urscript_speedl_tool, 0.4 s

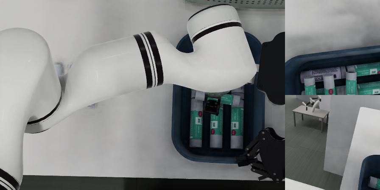R 80 840 33, -81 57 -14, -27 -14 95, 3. L 31 824 149, 1 100 1, -18 1 -98, 28. Camera 903, -11 98 18, 99 12 0

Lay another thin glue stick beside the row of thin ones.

speedl(in_tool([0.000, 0.000, 0.000, 0.00, 0.00, 0.00]), a=5) # right
rq_move(255) # right
speedl(in_tool([0.012, 0.000, 0.018, 0.00, 0.00, 0.00]), a=5) # left
rq_move(141) # left
